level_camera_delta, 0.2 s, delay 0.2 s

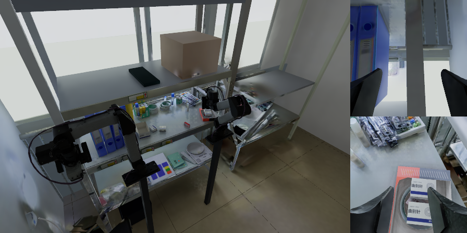R 258 798 1288, -17 35 92, 98 0 18, 51. L -499 668 620, -27 87 40, -85 -2 -52, 87. Camera 901, 0 58 82, 100 0 0

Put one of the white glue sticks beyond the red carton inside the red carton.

R439486524501478499494 L500500500
